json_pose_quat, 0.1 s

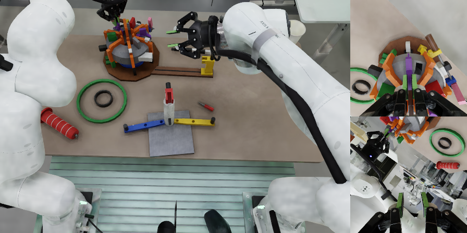R 449 14 355, 23 86 -46, -78 -12 -61, 31. L 691 249 175, -1 0 -100, 70 -71 -1, 10. Camera -150 0 1036, 44 0 -90, 2 -100 1
{"right": {"position": [0.449, 0.014, 0.355], "rotation": [0.499, -0.735, 0.438, 0.139], "gripper": 0.031}, "left": {"position": [0.691, 0.249, 0.175], "rotation": [0.003, -0.926, -0.377, 0.003], "gripper": 0.010}}

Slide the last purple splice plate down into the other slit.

{"left": {"position": [0.691, 0.249, 0.174], "rotation": [0.005, -0.926, -0.377, 0.006], "gripper": 0.036}}
